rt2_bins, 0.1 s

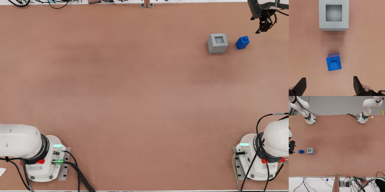R 626 -52 184, 0 1 -100, 100 7 0, 90. Camera -94 546 1042, 36 1 -93, -2 -100 -2

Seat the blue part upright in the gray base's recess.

0 128 128 116 129 129 131 0
